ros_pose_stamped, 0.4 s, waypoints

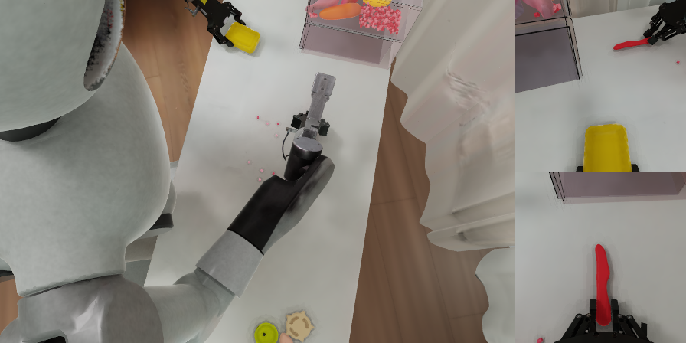R 404 132 24, 35 60 -72, 86 -51 0, 17. L 271 410 27, 53 -46 -71, -66 -76 0, 59. Camera 182 -201 960, 6 24 -97, 97 -24 0
right_pose: {position: {x: 0.4042, y: 0.1322, z: 0.0235}, orientation: {x: -0.806, y: -0.461, z: -0.323, w: 0.185}}
right_gripper: {position: 0.0175}
left_pose: {position: {x: 0.2709, y: 0.4096, z: 0.0266}, orientation: {x: 0.865, y: -0.324, z: 0.359, w: 0.133}}
left_gripper: {position: 0.0592}

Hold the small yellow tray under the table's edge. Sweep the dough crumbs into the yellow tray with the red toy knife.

right_pose: {position: {x: 0.3242, y: 0.1006, z: 0.0335}, orientation: {x: -0.801, y: -0.464, z: -0.327, w: 0.189}}
right_gripper: {position: 0.0097}
left_pose: {position: {x: 0.2127, y: 0.3829, z: 0.0366}, orientation: {x: 0.866, y: -0.321, z: 0.359, w: 0.132}}
left_gripper: {position: 0.0520}
